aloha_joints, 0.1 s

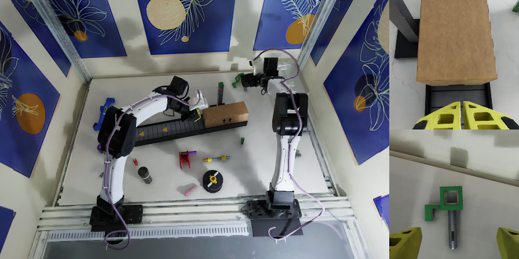R joints -4 132 102 -8 -18 -13, 626 -301 101, 76 25 -60, 31 -95 -1, 65. L joints -31 124 97 -35 29 43, 404 -31 95, 11 -63 -77, -99 -17 0, 0. Camera -196 -23 941, 53 1 -85, -3 -100 -3
[-0.537, 2.163, 1.693, -0.603, 0.499, 0.743, 0.00, -0.071, 2.311, 1.788, -0.145, -0.321, -0.229, 0.70]

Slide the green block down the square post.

[-0.537, 2.163, 1.693, -0.603, 0.499, 0.743, 0.00, -0.060, 2.369, 1.826, -0.121, -0.360, -0.246, 0.70]
